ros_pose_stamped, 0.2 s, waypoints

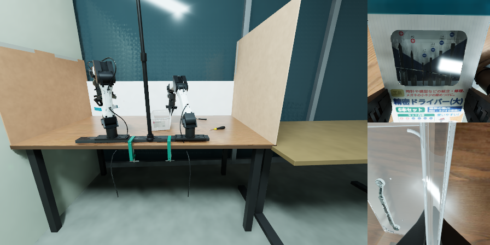R 412 -98 85, -7 11 -99, 3 -99 -11, 6. L 175 364 199, 5 -4 -100, -54 -84 1, 74. Camera -893 -193 369, 97 -2 -26, -2 -100 0
right_pose: {position: {x: 0.4124, y: -0.0977, z: 0.0846}, orientation: {x: -0.998, y: -0.017, z: 0.033, w: 0.055}}
right_gripper: {position: 0.0057}
left_pose: {position: {x: 0.1753, y: 0.3643, z: 0.1986}, orientation: {x: 0.958, y: -0.283, z: 0.032, w: 0.014}}
left_gripper: {position: 0.0739}

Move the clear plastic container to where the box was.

right_pose: {position: {x: 0.3999, y: -0.0978, z: 0.0743}, orientation: {x: -0.996, y: -0.038, z: 0.056, w: 0.065}}
right_gripper: {position: 0.0000}
left_pose: {position: {x: 0.1755, y: 0.3642, z: 0.1984}, orientation: {x: 0.958, y: -0.284, z: 0.032, w: 0.014}}
left_gripper: {position: 0.0546}
